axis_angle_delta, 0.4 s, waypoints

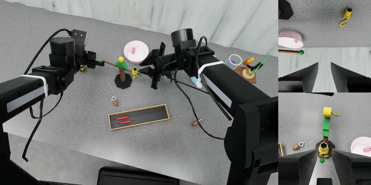R 454 30 167, 11 76 -64, 99 -12 2, 25. L 495 236 159, 76 -8 -64, 12 99 1, 27. Camera 133 12 743, 36 2 -93, 11 -99 2

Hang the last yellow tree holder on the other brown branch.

right position: -0.1 -0.2 0.1; rotation: -0.36 0.81 0.46 0.2; gripper: 2.6
left position: -0.1 6.6 -8.8; rotation: -0.12 0.99 -0.04 30.0; gripper: 2.6
